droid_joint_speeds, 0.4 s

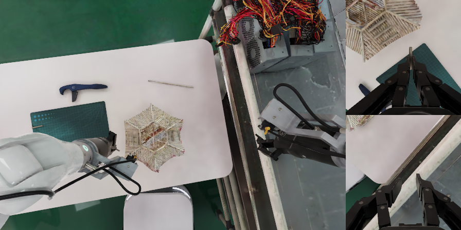R joints 130 -48 -107 67 -71 -79 60, 444 -277 315, 10 15 -98, 79 -61 -1, 24. L joints -107 68 95 -72 92 78 -21, 396 150 172, -2 -6 -100, -87 50 -1, 3. Camera 452 1 865, 7 -7 -100, -1 -100 7

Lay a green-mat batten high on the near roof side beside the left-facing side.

[0.00, 0.15, -0.04, -0.22, -0.02, -0.04, -0.05, 0.79, -0.07, 0.09, -0.02, -0.16, -0.03, 0.06, -0.28, 0.99]
